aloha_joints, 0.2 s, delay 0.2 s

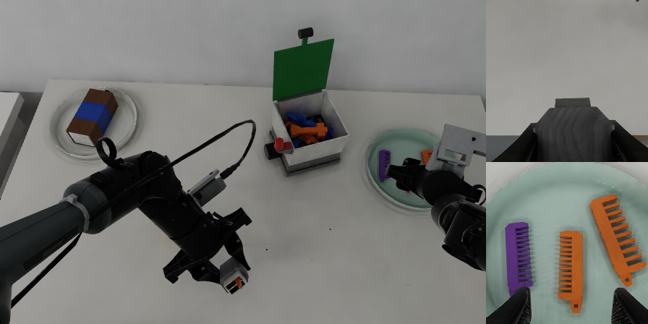R joints 12 101 -51 -64 19 83, 440 -264 78, 62 -15 -77, -25 -97 -1, 49. L joints -28 104 -65 -40 62 -37, 244 60 92, -26 -53 -81, 60 -75 29, 39. Camera 89 31 688, 50 4 -86, 7 -100 0
[-0.482, 1.812, -1.143, -0.700, 1.088, -0.638, 0.41, 0.208, 1.756, -0.882, -1.111, 0.327, 1.442, 0.52]

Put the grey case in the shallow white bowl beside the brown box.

[-0.482, 1.812, -1.143, -0.700, 1.088, -0.638, 0.00, 0.179, 1.900, -0.943, -1.281, 0.298, 1.600, 0.54]
